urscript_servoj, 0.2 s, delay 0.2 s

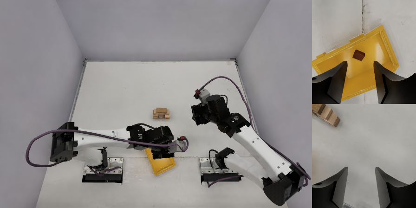R joints 29 50 42 -37 1 4, 214 -188 166, 61 33 -72, 48 -88 0, 50. L joints -79 78 53 -31 7 14, 50 -8 121, 0 -56 -83, -100 2 -2, 49. Camera -169 29 963, 50 0 -87, 0 -100 0
servoj([0.4982, 0.8706, 0.7354, -0.6524, 0.0158, 0.0751]) # right
rq_move(118) # right
servoj([-1.3716, 1.3577, 0.9267, -0.5342, 0.1193, 0.2491]) # left
rq_move(120) # left

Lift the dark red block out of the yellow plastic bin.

rq_move(117) # right
servoj([-1.4562, 1.3900, 0.8756, -0.4846, -0.0044, 0.1164]) # left
rq_move(118) # left
